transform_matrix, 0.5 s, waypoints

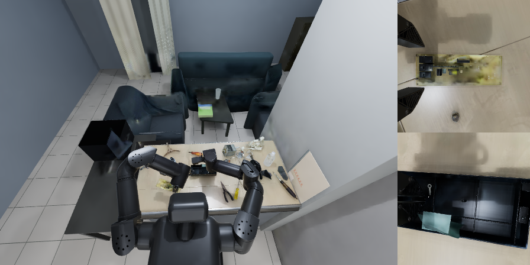R 499 -135 29, 2 -12 -99, 99 13 1, 6. L 343 118 77, 7 21 -98, 96 -29 0, 61. Camera -90 -58 1208, 64 2 -77, 2 -100 -1
right matrix: -0.132 0.991 0.022 0.499 0.983 0.134 -0.123 -0.135 -0.125 0.006 -0.992 0.029; gripper: 0.006
left matrix: 0.283 0.957 0.065 0.343 0.934 -0.290 0.209 0.118 0.219 0.002 -0.976 0.077; gripper: 0.061

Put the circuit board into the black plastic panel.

right matrix: -0.141 0.989 0.035 0.501 0.983 0.144 -0.115 -0.141 -0.119 0.018 -0.993 0.081; gripper: 0.000
left matrix: 0.276 0.958 0.072 0.343 0.935 -0.285 0.211 0.118 0.223 0.009 -0.975 0.078; gripper: 0.062
